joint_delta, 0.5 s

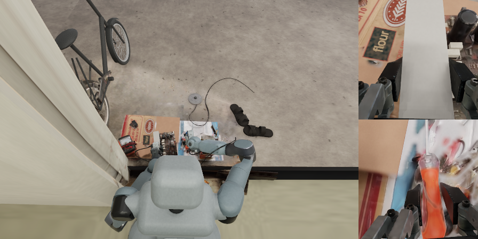R joints 8 61 -82 82 118 -12 37, 566 -71 54, 45 14 -88, 22 -97 -5, 26. L joints 68 -72 -2 -106 -42 26 -46, 506 158 118, 80 9 -59, 17 -98 8, 45. Camera -119 9 1451, 54 -1 -84, 2 -100 3

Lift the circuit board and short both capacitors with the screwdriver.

R484512499472501511503474 L410476531596449506428455
